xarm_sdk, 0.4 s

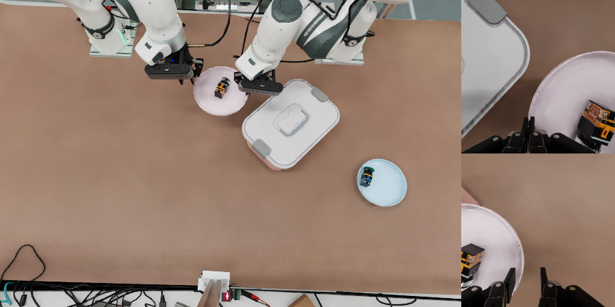R 364 -110 288, 2 11 -99, -3 -99 -11, 34. L 368 90 238, 0 -16 -99, -1 -99 16, 4. Camera 860 33 1052, -31 0 -95, -3 100 1
right.set_servo_cartesian([364.3, -109.8, 287.6, -173.9, -0.9, -1.6])
right.set_gripper_position(326)
left.set_servo_cartesian([368.4, 89.7, 238.5, 170.7, -0.2, -0.3])
left.set_gripper_position(39)

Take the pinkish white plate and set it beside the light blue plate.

right.set_servo_cartesian([362.5, -160.6, 335.3, -172.7, 0.0, -1.0])
right.set_gripper_position(322)
left.set_servo_cartesian([365.4, 155.4, 238.3, 172.3, 0.3, -0.8])
left.set_gripper_position(1)
